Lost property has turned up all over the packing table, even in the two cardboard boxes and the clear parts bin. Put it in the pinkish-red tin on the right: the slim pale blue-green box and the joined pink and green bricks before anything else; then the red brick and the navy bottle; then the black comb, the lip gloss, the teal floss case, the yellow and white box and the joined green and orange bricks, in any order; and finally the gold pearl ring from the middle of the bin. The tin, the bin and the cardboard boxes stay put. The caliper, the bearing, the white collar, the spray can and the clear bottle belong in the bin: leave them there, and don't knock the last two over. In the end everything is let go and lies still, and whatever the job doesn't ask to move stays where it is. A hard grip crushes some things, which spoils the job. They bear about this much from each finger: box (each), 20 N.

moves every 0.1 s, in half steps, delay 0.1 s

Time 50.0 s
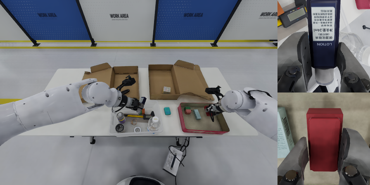C555 R611659325505596527600495499033e622574235 L505627318568571518571441463027e408555256

R526536516 L559500520497506490500
R523530509 L552498513499506492500
R516522502 L543504516497504493500
R506520502 L546506515497504493500
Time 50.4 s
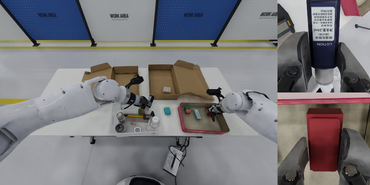C555 R615664327504596527600496499033e619576237 L515628321572568514567437461027e416558260

R503520502 L548504512497504493500
R503512500 L526502509
R503504500500502500514 L521504508498502496500
R500502500500502500511 L523506506e522520503
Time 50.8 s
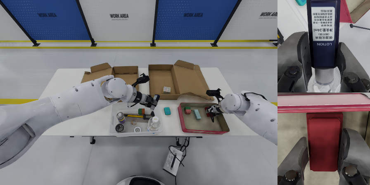C555 R616667328505596527600496498036e618577237 L522629322575565511563434460027e422561262

R500500500500500500507 L523506506498502496500
L517504507
L514504505500502497500
L513504502
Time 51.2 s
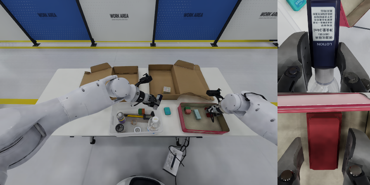C555 R616667328505596527600496498044e618577237 L527630323577564510561432459027e426564263

L512504504498502499500
L514502505
L510500503
L504500501
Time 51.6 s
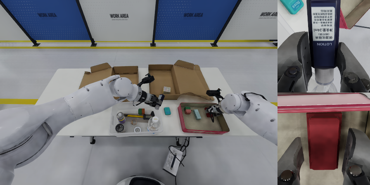C555 R616667328505596527600496498044e618577237 L529631324577563509561432459027e429564263

hold
hold
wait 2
R488476499
R478450499
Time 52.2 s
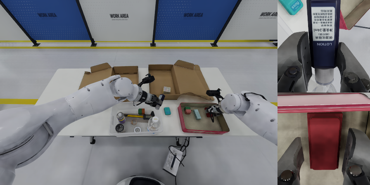C555 R615666327505596526600496498044e619576237 L529631324577563509561432459027e429564263

R450434504501502508500
R428432505504502518500
R415434506505502523500
R416436504505504528500
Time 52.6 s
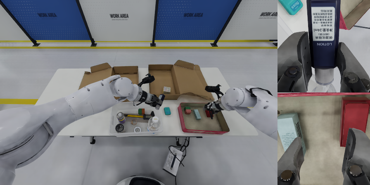C555 R602653327495596528600506496044e622574235 L529631324577563508561432459027e429564263

R413436505505506531500
R416436504505506531500
R414438503504506530500
R416440504503508527500e495516497
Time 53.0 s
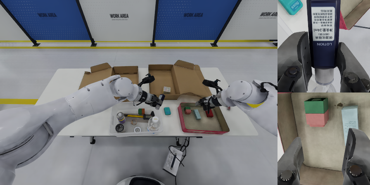C555 R584641328476592531596528492044e623574234 L529631324577563508561432459027e429564263

R415442506503508527500e491520499
R407442503502506531500
R420450502503506527500
R430458502502506521500
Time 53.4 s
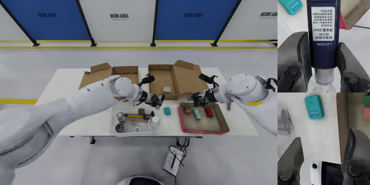C555 R568630329460585534588546488044e621576234 L529631324577563508561432459027e429564263

R446470501501504516500
R443472501501504516500
R438472500502504518500
R445476498501502516500
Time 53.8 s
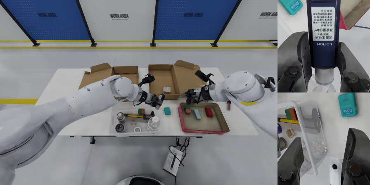C555 R555624329451579537581557485044e619579234 L529631324577563508561432459027e429564263

R445482498498504516500
R434482500499506519500
R452488498501504513500
R453498496499504512500
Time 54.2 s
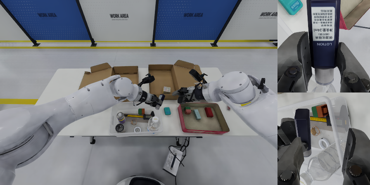C555 R545620328444574538574565483044e616583235 L529631324577563508561432459027e429564263

R444504499500506514500
R449506496499502512500
R469516505
R477524515
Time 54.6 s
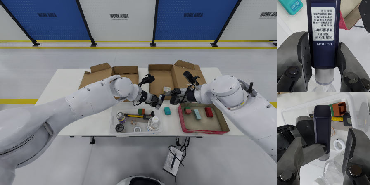C555 R536622329440570539569570481044e612587236 L529631324577563508561432459027e429564263

R478528514
R486520510
R489516509
R489514509
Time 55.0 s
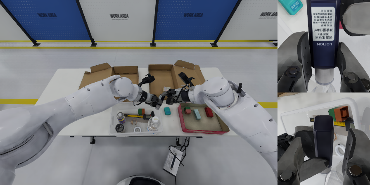C555 R532626331440570539569570481044e609589238 L529631324577563508561432459027e429564263

R490514507
R491512509
R491512509
R494508505
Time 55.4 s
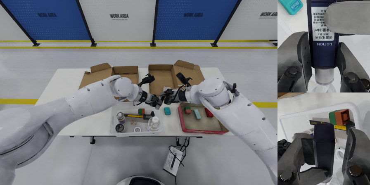C555 R530628332440570539569570481044e607590239 L529631324577563508561432459027e429564263

R495508504500500500494
R495508504500500500494
R496506502500500500488
R499504502500500500488
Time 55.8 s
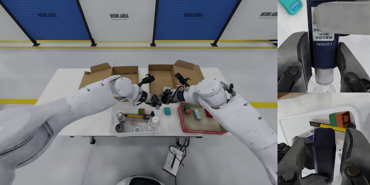C555 R529629333440570539569570481036e606590239 L529631324577563508561432459027e429564263

R502502501500500500488
R502502501498500499488
R500502500498500499488
R500502500500502500488
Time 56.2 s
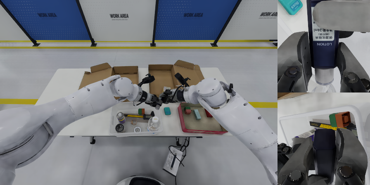C555 R529629333440570539569570481023e606590239 L529631324577563508561432459027e429564263

R500502500500502500494
R500502500500500500494
R500502500500500500494
R502500501500500500504
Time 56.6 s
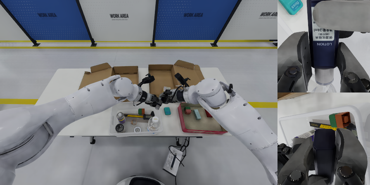C555 R529629333440570539569570481023e606590239 L529631324577563508561432459027e429564263

L500498500501502498517
L500498500501502498517
L497498500500500500512
L494500501
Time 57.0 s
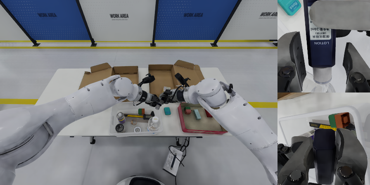C555 R530629333440570539569570481022e606590239 L529630324577563508560431458043e429564263

L474490506
L455480512
R517508497 L440486529505498503540
R533516494 L439500538510496507540
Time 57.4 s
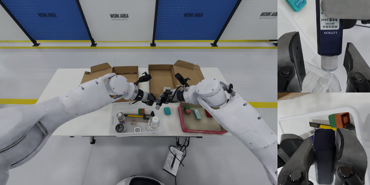C555 R530629333440569539569570482022e607590239 L522628326577563509561432458055e425563263

R531514495 L456506530510496507540
R542514496496502495500 L455512532515496510539
R557518492497502490500 L451516539521494515527
R550514496499502492500 L458512532515494510513
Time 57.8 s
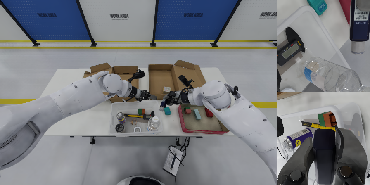C555 R540633332443572539571567480022e610589237 L512630333571568519567442454112e422561262

R545516492495502487500 L460514528515496510500e487506494
R556518491492502480500 L451520539520496517500e487506494
R551512494494502484500 L458518532515494513500
R549512493494502484500 L462518529515494513500
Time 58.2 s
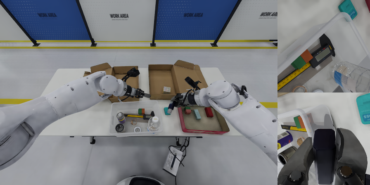C555 R549636330451579537578559476022e614586236 L504633340564571529573454450113e420561261

R561518490491504479500 L452526537518494516500
R551512494493504483500 L459520530514496512500
R548512495493504483500 L457522533514494515500
R559518490491504479500 L449526540519492518500
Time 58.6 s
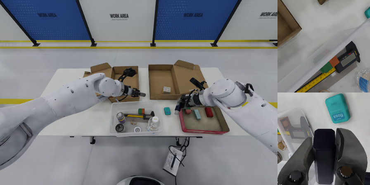C555 R559639328463587533584547472022e616582236 L496637346556573539579467449113e419561261

R551514494493502483500 L461520531514496515500
R551514494492502484500 L462522529514496515500
R561518490489504480500 L454526541519494518500
R552514493492504484500 L465522529512496514500
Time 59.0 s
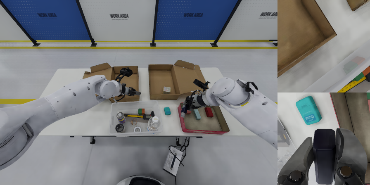C555 R571643327476593528589533467022e617579237 L488641354545573551584483449113e420562261

R547514492492502484500 L464526526511496515500
R560520488488504479500 L456530538518494520500
R547516492492504484500 L464524526511494515500
R546516491492504484500 L467526526511496515500
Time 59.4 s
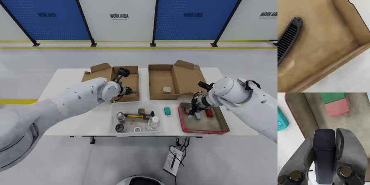C555 R581646325488597522591520464022e618576238 L480646360535573559587497451113e423564262

R558520487489504480500 L458530539516494519500e524528500
R546516491490502486500 L464528526511494515500e518526498
R545520488490502486500 L466530527506496509500
R558526484488504482500 L462534539505498506500
